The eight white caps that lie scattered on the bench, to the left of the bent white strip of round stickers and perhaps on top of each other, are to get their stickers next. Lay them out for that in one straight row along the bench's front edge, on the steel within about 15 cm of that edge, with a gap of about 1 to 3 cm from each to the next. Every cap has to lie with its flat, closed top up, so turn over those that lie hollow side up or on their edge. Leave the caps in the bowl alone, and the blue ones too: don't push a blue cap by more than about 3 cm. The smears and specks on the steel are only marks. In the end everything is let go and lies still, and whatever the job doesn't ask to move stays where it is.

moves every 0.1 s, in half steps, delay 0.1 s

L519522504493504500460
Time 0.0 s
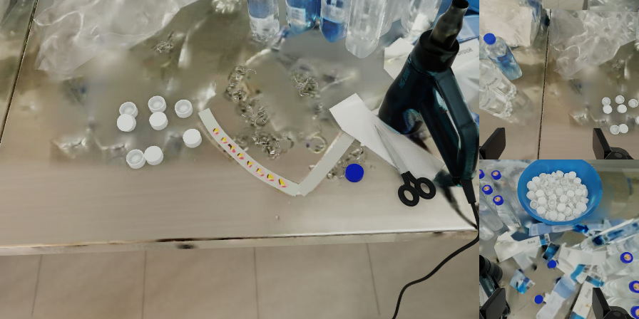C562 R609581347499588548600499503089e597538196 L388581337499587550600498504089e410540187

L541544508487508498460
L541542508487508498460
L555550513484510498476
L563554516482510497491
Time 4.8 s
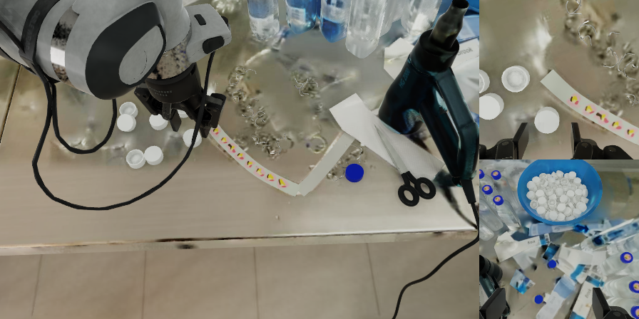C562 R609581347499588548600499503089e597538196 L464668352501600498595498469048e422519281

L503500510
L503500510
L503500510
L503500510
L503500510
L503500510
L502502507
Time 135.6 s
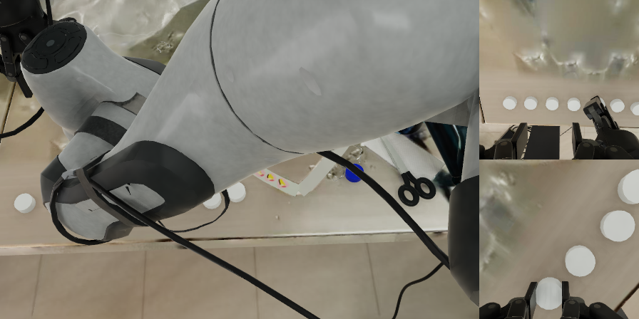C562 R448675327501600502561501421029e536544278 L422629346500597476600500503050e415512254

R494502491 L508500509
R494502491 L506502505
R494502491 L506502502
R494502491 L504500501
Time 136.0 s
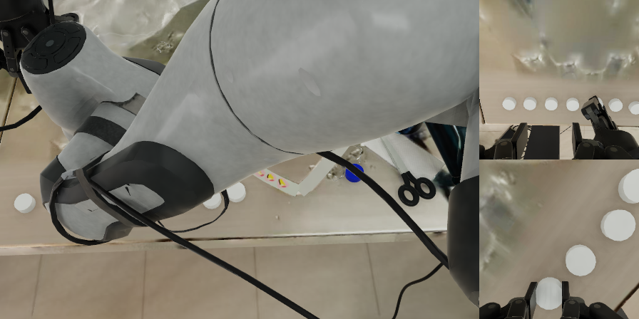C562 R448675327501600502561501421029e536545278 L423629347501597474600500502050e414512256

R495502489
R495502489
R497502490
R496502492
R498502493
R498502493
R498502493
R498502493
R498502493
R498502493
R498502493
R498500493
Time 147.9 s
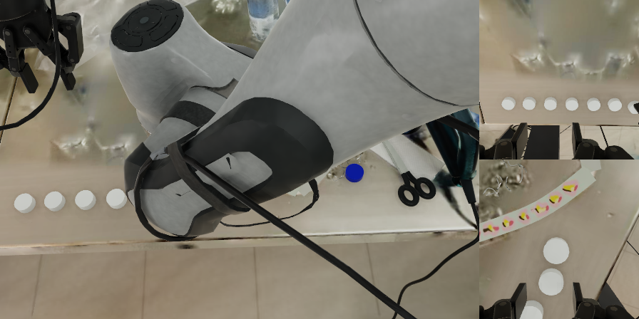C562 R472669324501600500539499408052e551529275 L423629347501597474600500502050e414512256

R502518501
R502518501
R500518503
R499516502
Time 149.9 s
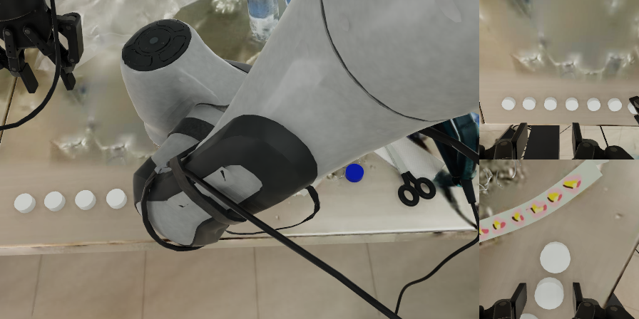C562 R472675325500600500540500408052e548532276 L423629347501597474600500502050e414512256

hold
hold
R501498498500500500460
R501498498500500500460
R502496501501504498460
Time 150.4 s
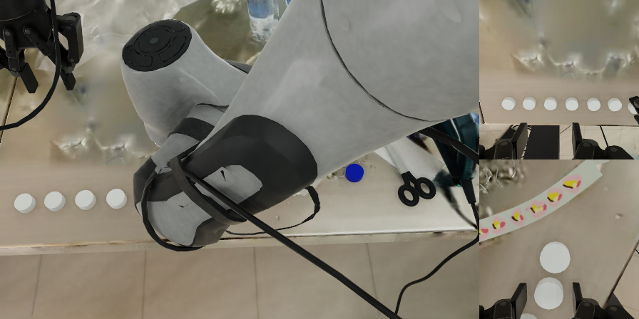C562 R472675324500600500540500408043e548532277 L423629347501597474600500502050e414512256

R502496501503506500465
R501482508504504498470
R501466513504504498470
R498472516504504498470
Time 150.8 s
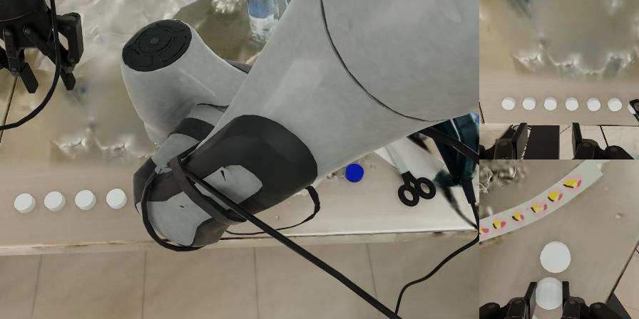C562 R472675325500600500540500408030e548532277 L423629347501597474600500502050e414512256

R496478519
R495488516
R497496510501502496490
R498504506500500497490
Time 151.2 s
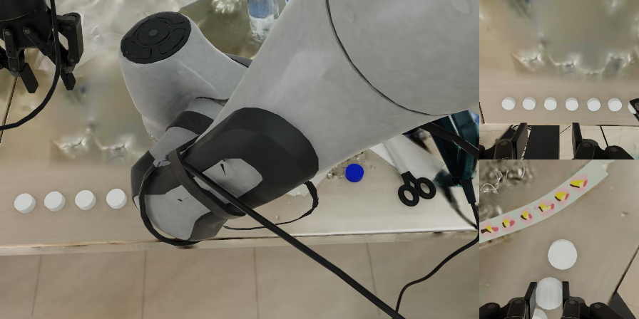C562 R471673326499600501540501408030e549531277 L423629347501597474600500502050e414512256

R500510503
R499510502
R498508503
R495504504
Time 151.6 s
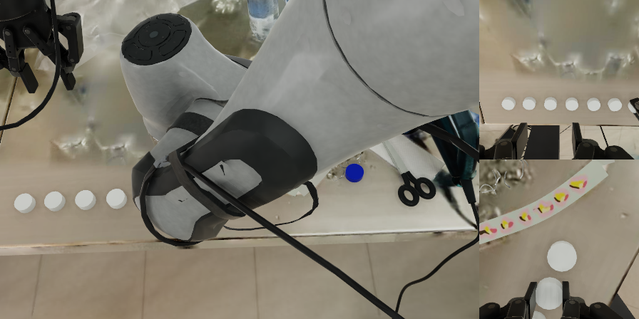C562 R472674326500600500540501408030e548532277 L423629347501597474600500502050e414512256

R495502504
R494500505
R494500505
R494500505
R494500505
R494500505
R494500505
R495500504
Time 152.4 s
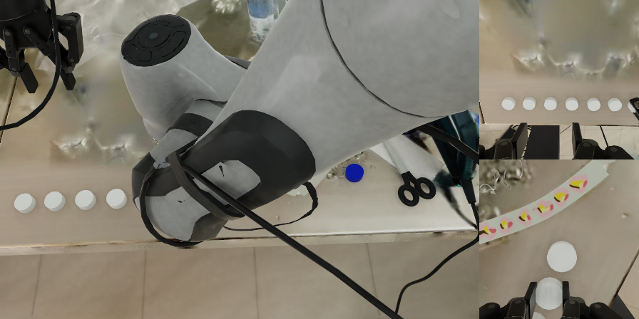C562 R472674326500600501540501408030e548532277 L423629347501597474600500502050e414512256

hold
hold
hold
R504500498
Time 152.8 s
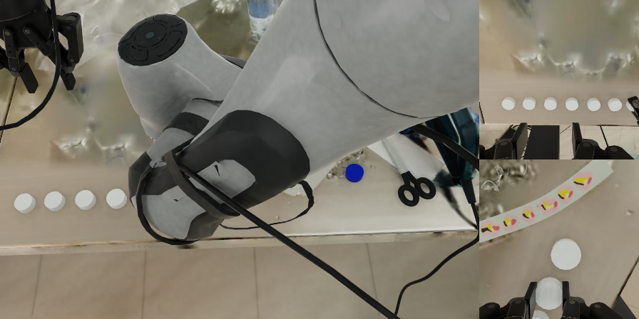C562 R471675327500600501540501408030e547533277 L423629347501597474600500502050e414512256

R504498498
hold
hold
hold
R503498500498500499516
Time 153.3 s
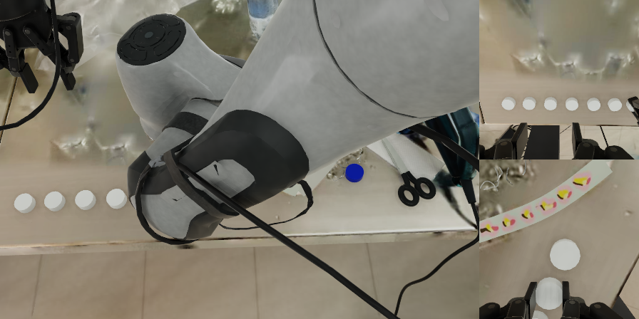C562 R471675326500600500540500408030e547533277 L423629347501597474600500502050e414512256

R503498500500500500516
R502478501500500500516
R500458500500500500511
R513430499500492500500
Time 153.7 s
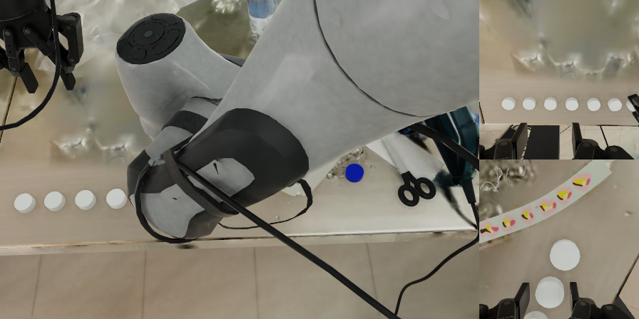C562 R471674327500600500540500408046e548532277 L423629347501597474600500502050e414512256

R527404497500486500500
R558406495500480500500
R588418495503476500500
R610436492503476500500
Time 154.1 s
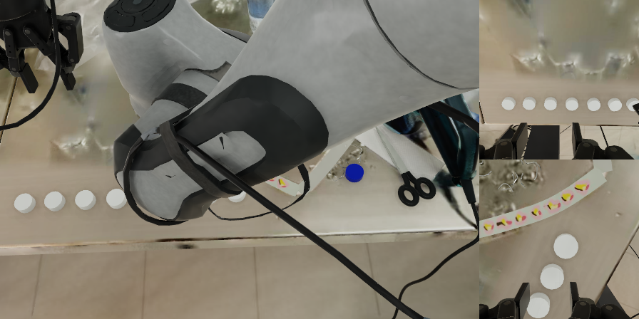C562 R471664327500600498545499411046e553528276 L423629347501597474600500502050e414512256

R597460489504482498500
R598466485504482498500
R599468486504482501500
R601468487504480501500
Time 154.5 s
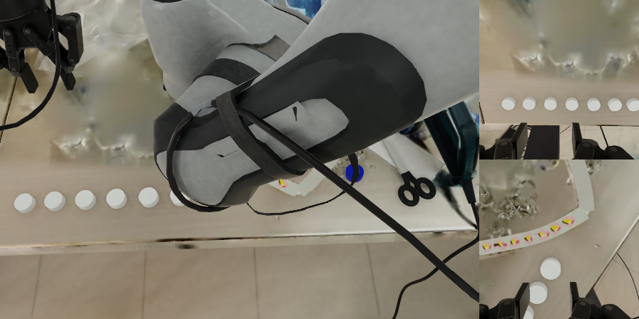C562 R483659326501600498552498415046e563522274 L423629347501597474600500502050e414512256

R586470491504484501500
R579470494505484504500
R568472492505486504500
R564476495505486504500
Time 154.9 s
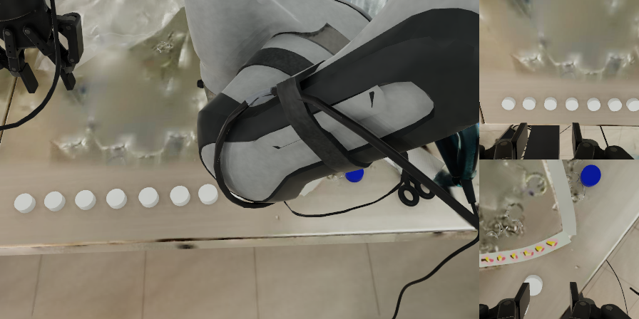C562 R494655325501600497558497419046e571518272 L423629347501597474600500502050e414512256

R558478495506488502500
R550482497506490502500
R542484496506492502500
R538486496505492504500
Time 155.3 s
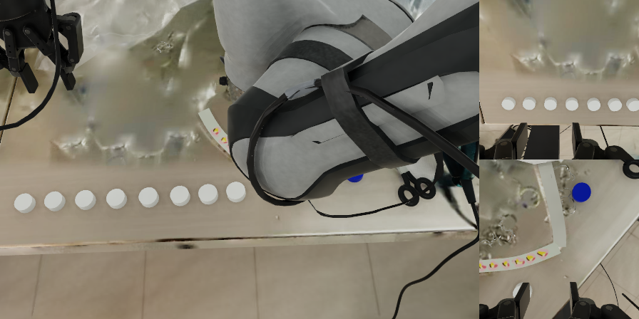C562 R500653324501600498562497421046e576515270 L423629347501597474600500502050e414512256

R537486497505492504500
R537486500505492504500
R537486500506492502500
R532486501506494502500
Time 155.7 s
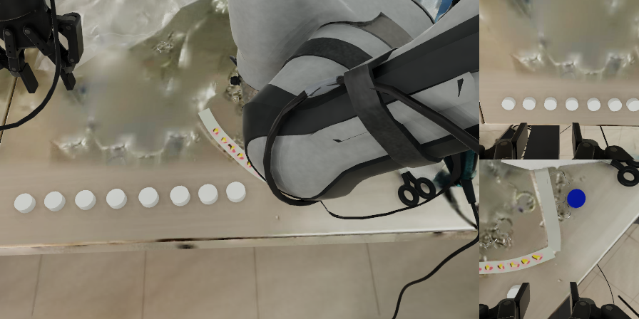C562 R503652324501600497563497423046e579515270 L423629347501597474600500502050e414512256

R526488499506494502500
R520490500505496504500
R518492499505496504500
R517492500505496504500
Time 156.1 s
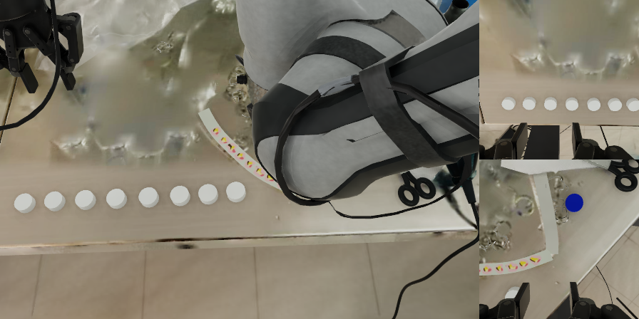C562 R504652324501600498564498423046e580514269 L423629347501597474600500502050e414512256

R517494500505496504500
R514492501505496504500
R514492501505496504500
R514492501505498504500
R514492501505498504500
R514492501
R514492501
R514492501
R514494501
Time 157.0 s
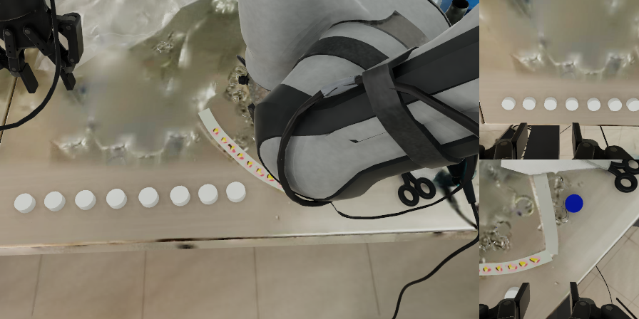C562 R504652324501600498565498424046e581514269 L423629347501597474600500502050e414512256

R511494498
R506496499
hold
hold
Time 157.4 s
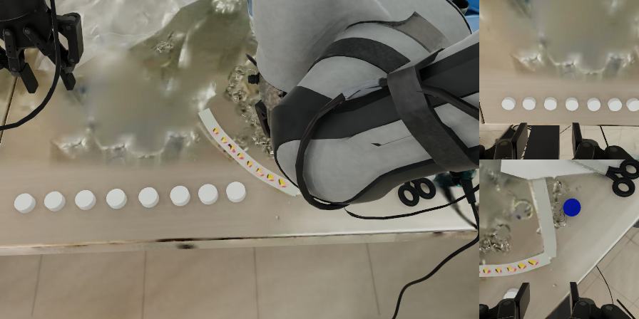C562 R506651323500600499565500424046e584513268 L423629347501597474600500502050e414512256

hold
hold
hold
hold
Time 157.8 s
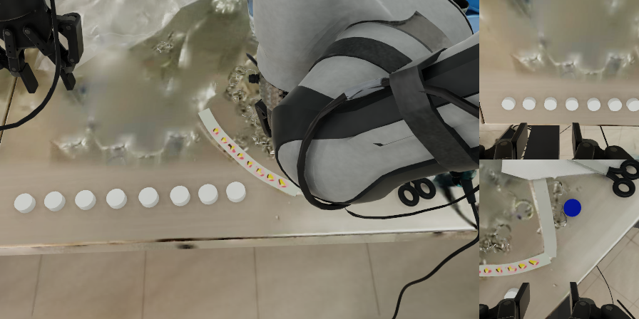C562 R506651324500600500565500424046e584513268 L423629347501597474600500502050e414512256

hold
hold
hold
hold
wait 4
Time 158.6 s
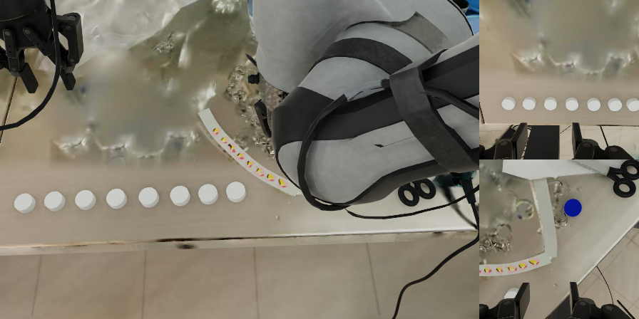C562 R506651324500600500566500424046e584513268 L423629347501597474600500502050e414512256

hold
hold
hold
hold
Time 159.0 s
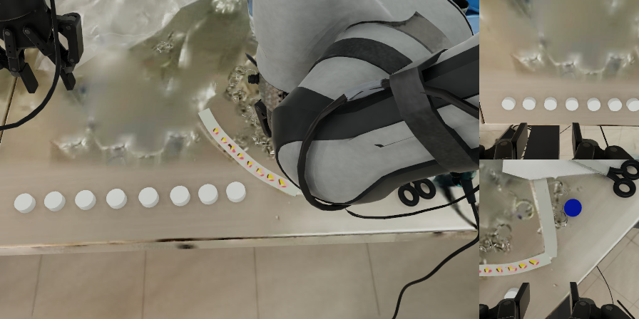C562 R506651324500600500566500424046e584513268 L423629347501597474600500502050e414512256

hold
hold
hold
hold
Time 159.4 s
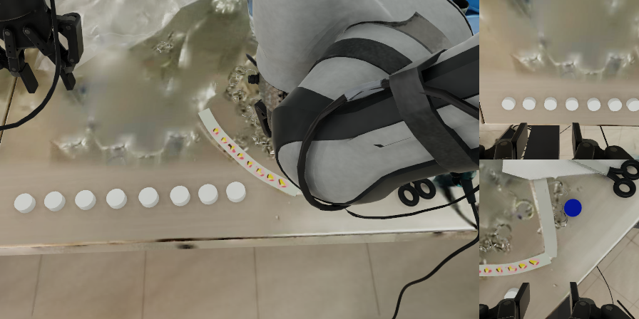C562 R506651324500600500566500424046e584513268 L423629347501597474600500502050e414512256

done
